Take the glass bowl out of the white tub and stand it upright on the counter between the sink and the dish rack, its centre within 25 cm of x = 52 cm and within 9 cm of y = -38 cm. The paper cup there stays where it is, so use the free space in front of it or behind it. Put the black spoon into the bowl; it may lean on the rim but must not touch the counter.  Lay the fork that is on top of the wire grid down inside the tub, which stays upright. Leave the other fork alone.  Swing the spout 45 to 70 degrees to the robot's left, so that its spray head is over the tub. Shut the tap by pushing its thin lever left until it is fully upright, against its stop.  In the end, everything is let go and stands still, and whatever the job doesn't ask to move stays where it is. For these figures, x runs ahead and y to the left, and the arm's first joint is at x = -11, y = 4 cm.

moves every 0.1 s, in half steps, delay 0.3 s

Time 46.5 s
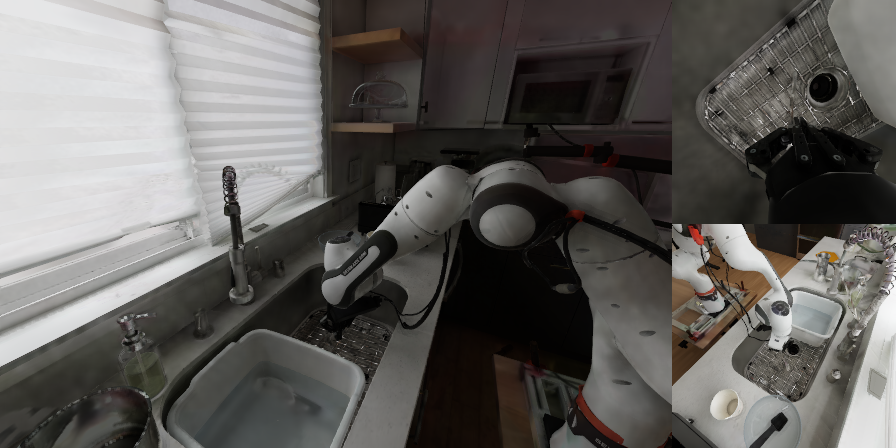C521 R502669422500600500410500456006e574533362

R498586504500502500512
R492566508
R487550509
R485530509
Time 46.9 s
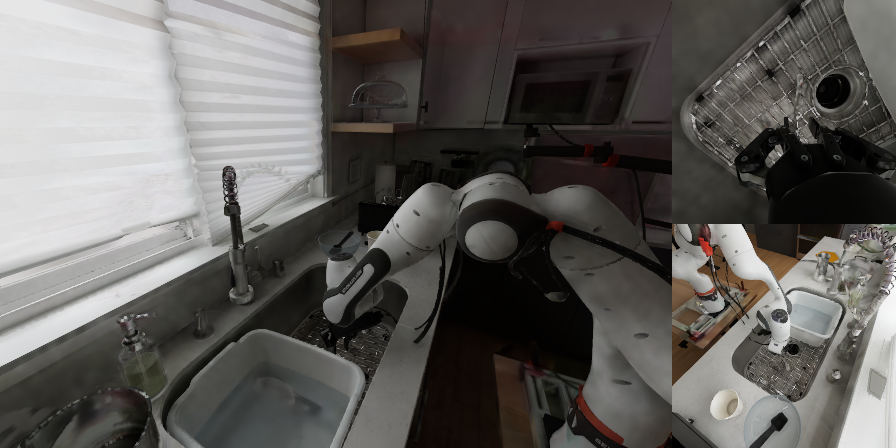C521 R504684421500600500410500457040e569540363

R486514507
R486504507
R488500505
R490498503
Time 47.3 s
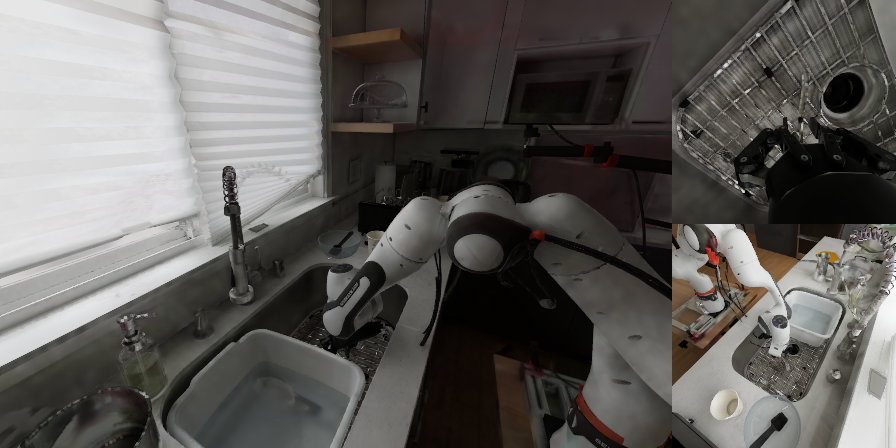C521 R504690421501600501409501458040e566544364

R492500504
R494500504
R496502502
hold
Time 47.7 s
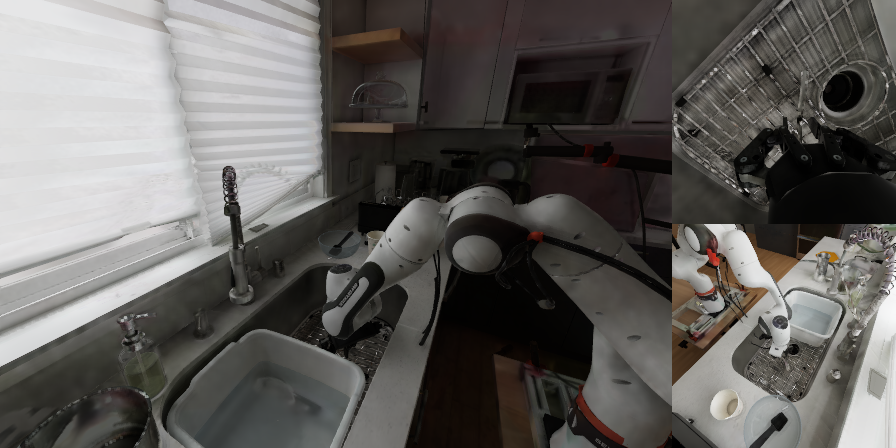C521 R503690422500600501409500458040e566545365

hold
hold
hold
R502498498
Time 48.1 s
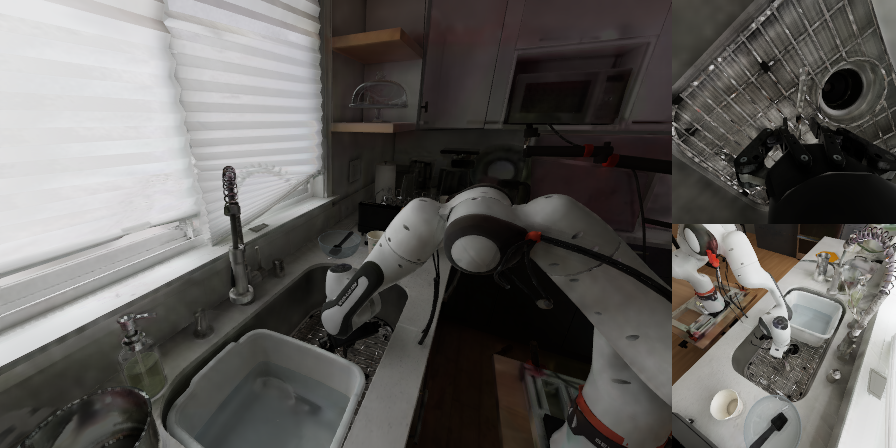C521 R502690423499600501409500458040e566545366

hold
hold
hold
hold
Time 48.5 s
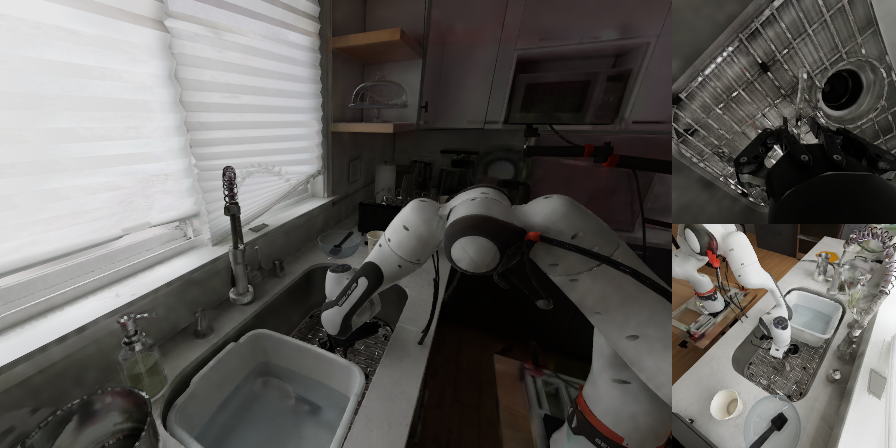C521 R502691422499600500409500458040e566546366

R502498500500500500460
R502498500500500500460
R502498500500500500462
R502498500500500500472
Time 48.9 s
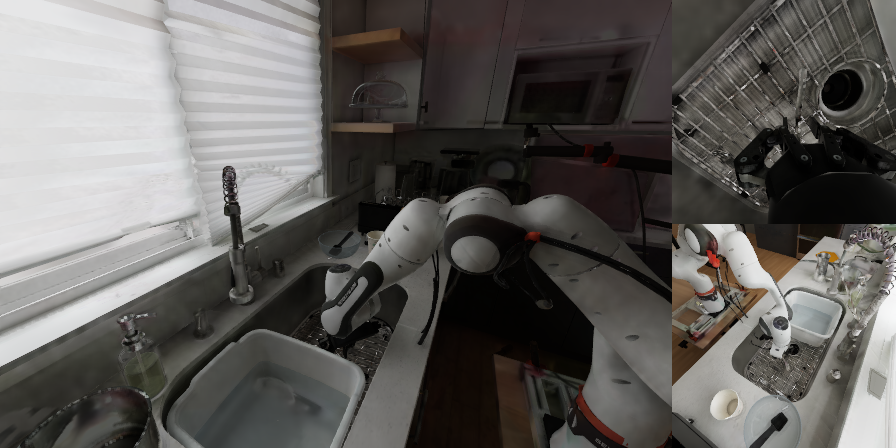C521 R502691422500600500409500458039e566546366

R502498500500500498480
R502498498500500498490
R502498498500500500492
R502498500500500500492
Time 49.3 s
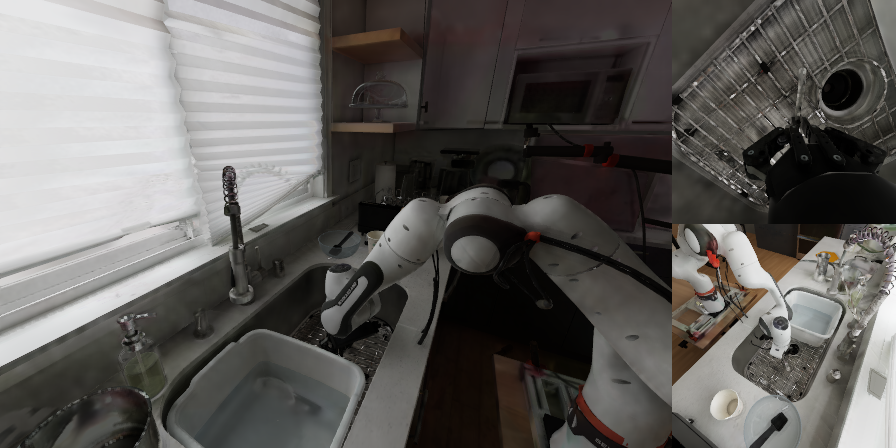C521 R502690422500600500409500458008e566546366

R502498500500500500492
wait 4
R502476500
R502454500
R502418498
R502388496
R504364492
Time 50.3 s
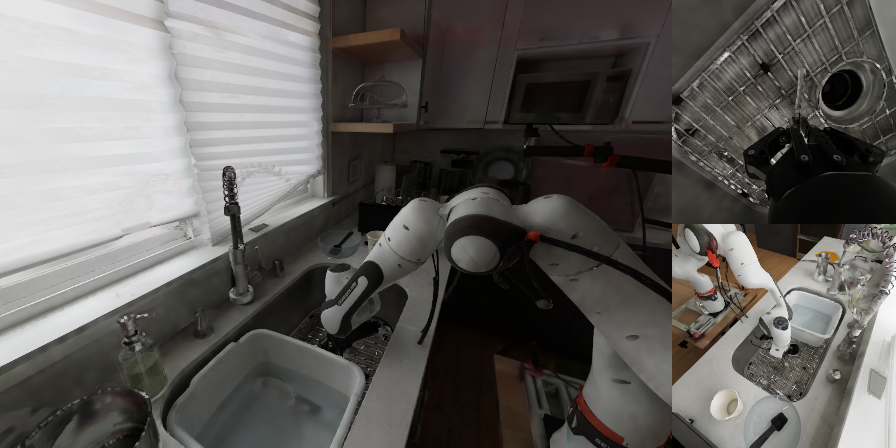C521 R502690422500600500409500458008e567545365

R511354491
R515374489
R519398489
R519440491504502496492
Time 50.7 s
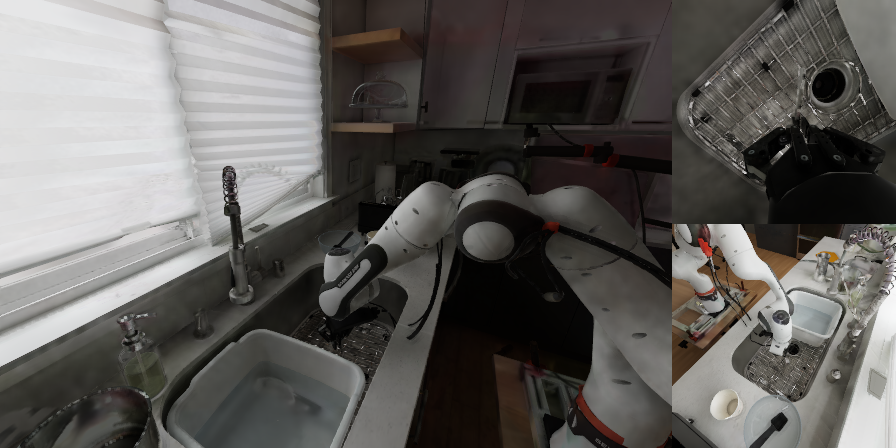C521 R500676424499600499409498458008e570538363

R516472493504502494492
R514492495504502494492
R510500497506502494492
R508500498506504496492
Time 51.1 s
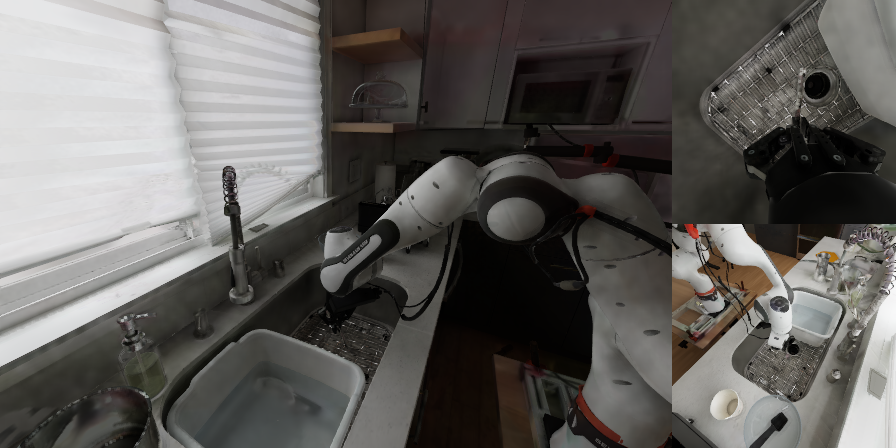C521 R501660423498600498410497456008e576529360

R506498500506504496492
R504496500504504498492
R502496500
R502496502
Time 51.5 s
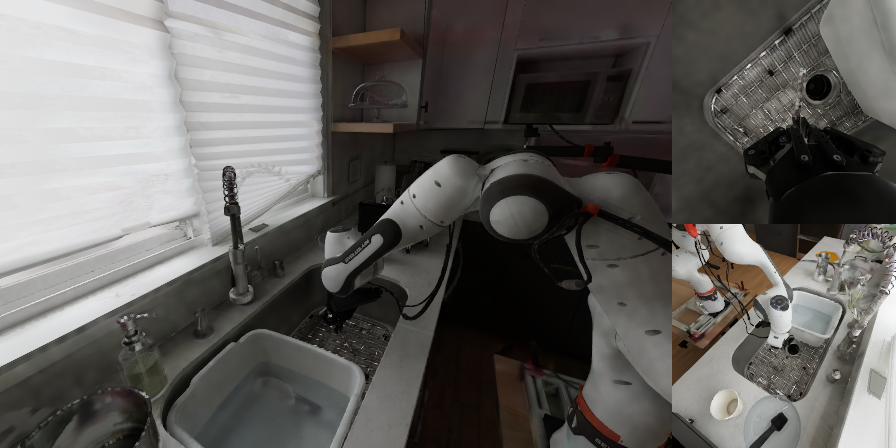C521 R502661422499600498410499457008e577529360

hold
hold
hold
hold
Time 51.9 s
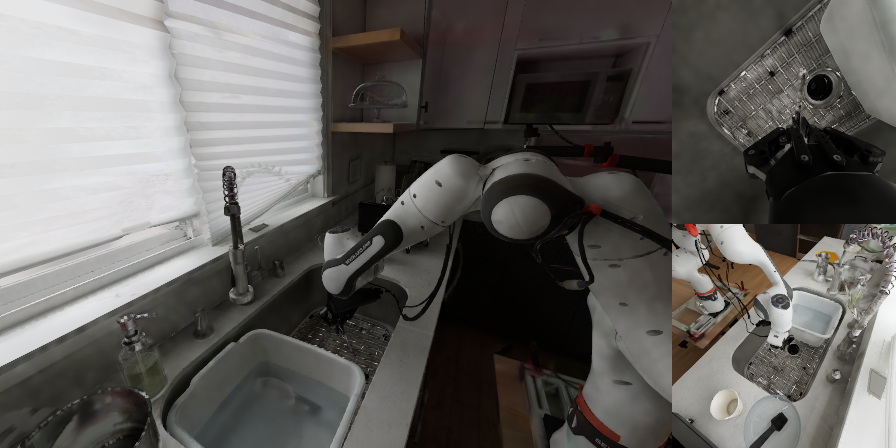C521 R502660422500600499409500458008e577528359

hold
hold
hold
R498474494500494500492
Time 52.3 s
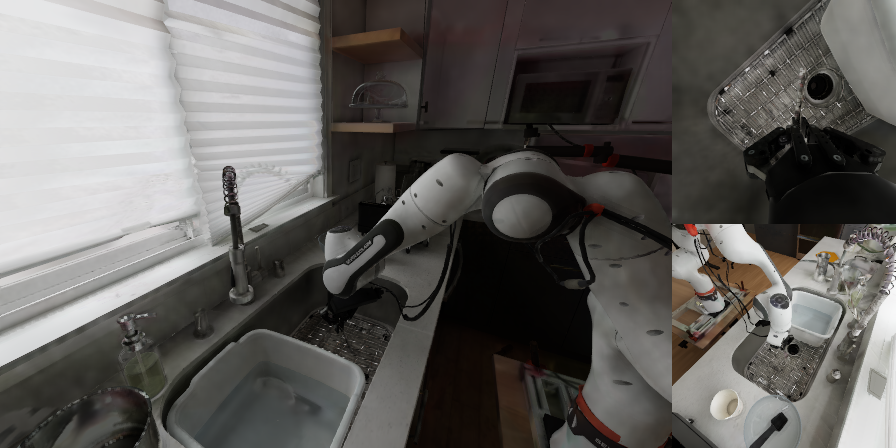C521 R502660422500600500409500458008e577528359

R501448488500492500492
R502400468500484500492
R505362450498478498492
R499352414496472498492
R490356385496468498492
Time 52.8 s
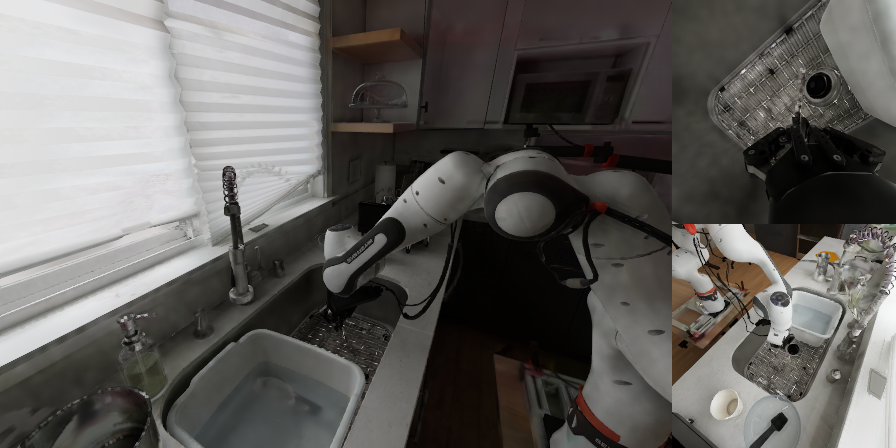C521 R501657422499600501410500456008e579526358

R476396354496468498492
R463434338496468498492
R451470329498470496492
R445492329498472496492
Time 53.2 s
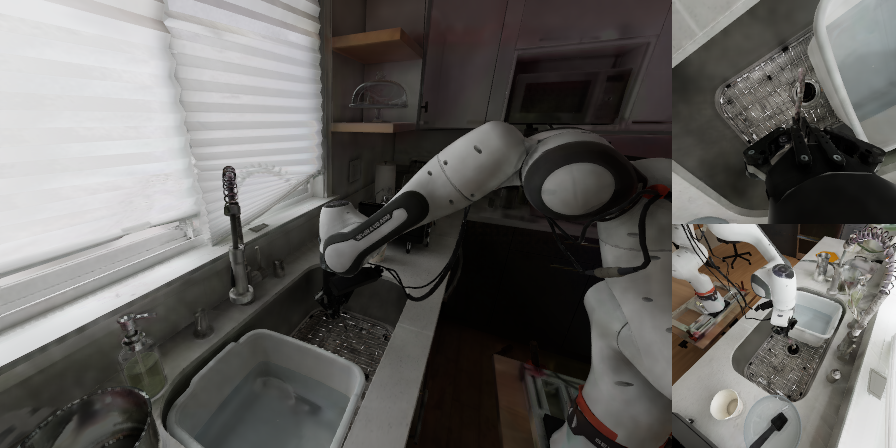C521 R497634409498600501418499443008e588517352

R441504334498474496492
R439508340498476496492
R436530356500478496492
R431552370500480496492
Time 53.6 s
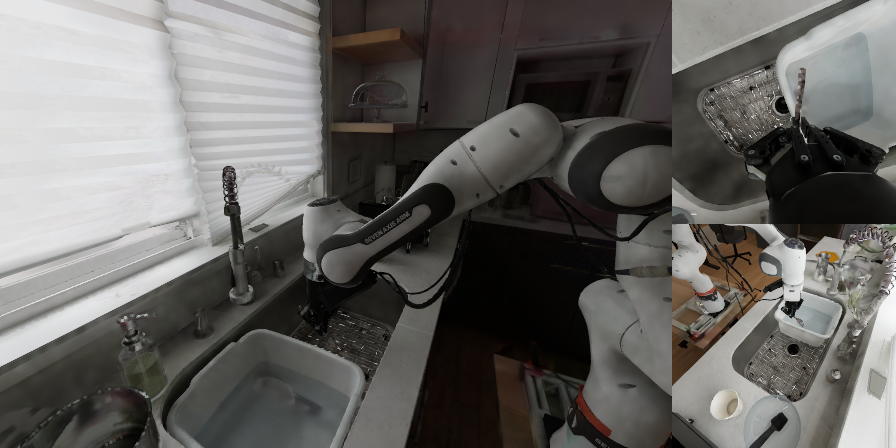C521 R490630385498600500427499432008e592514346

R429592404500484496492
R428624432502488496492
R436648468502492498492
R442660491
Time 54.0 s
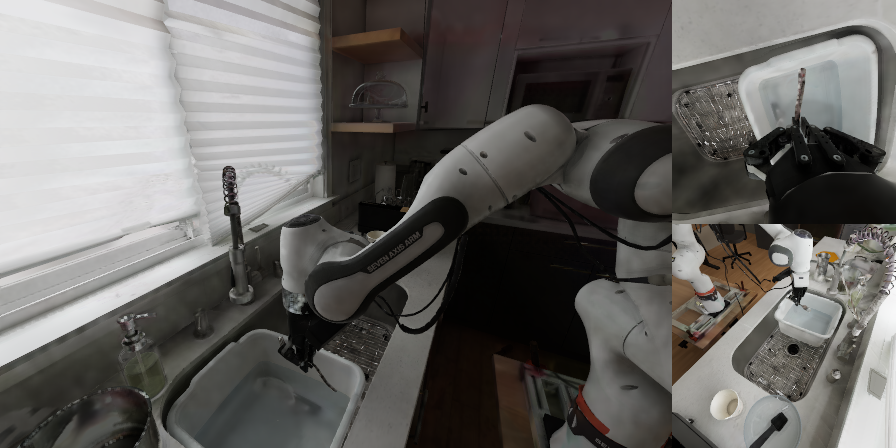C521 R483633361499600499436499423008e589515341

R448662503
R450660505
R452652503
R452646503
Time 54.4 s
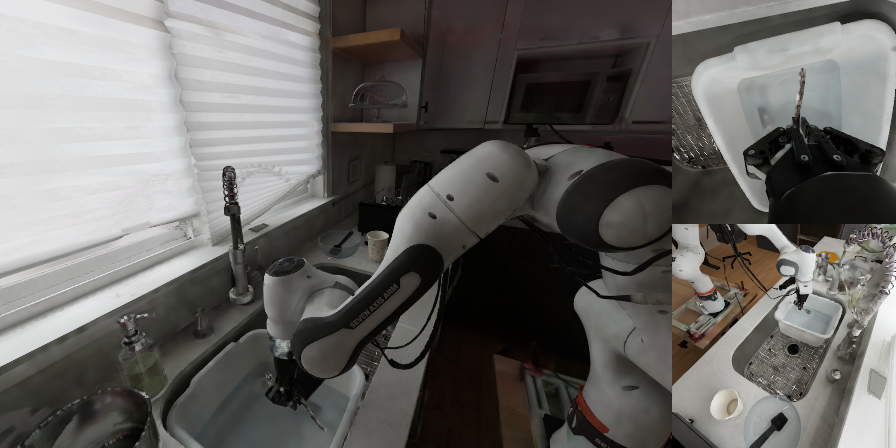C521 R477655354500600502440501420008e576525339

R456630502494502500492
R460618502492502500492
R464598500492502500492
R468582498492502502492
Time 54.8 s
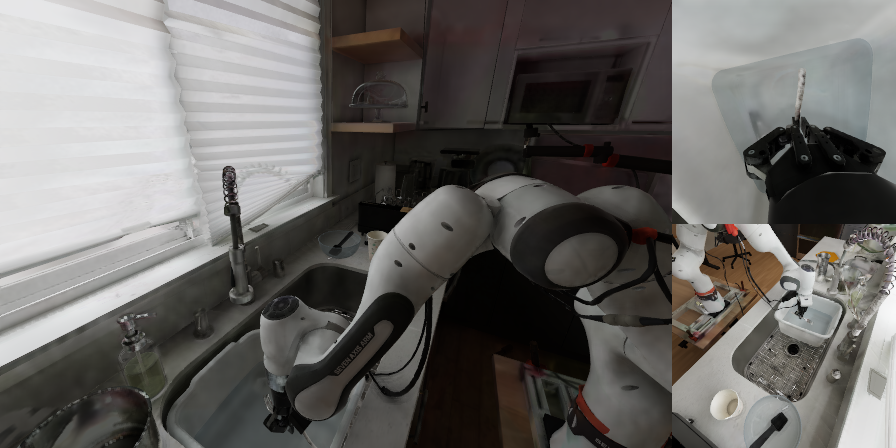C521 R474675355500600503440503420008e566536339

R472556496494502502492
R476538497494500502492
R480524495494500502492
R482516495492500502492
